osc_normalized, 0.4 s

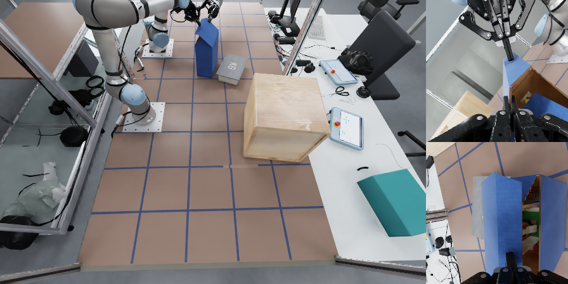R 373 133 336, 56 -13 -82, -79 20 -57, 0. L 439 216 310, -25 -97 0, -60 15 -78, 4. Camera 421 -1124 993, 3 49 -87, 100 -3 2

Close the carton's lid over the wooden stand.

[-0.036, 0.009, -0.085, 0.000, 0.000, 0.000, 1.00, -0.022, 0.003, -0.029, -0.020, -0.087, 0.002, 1.00]
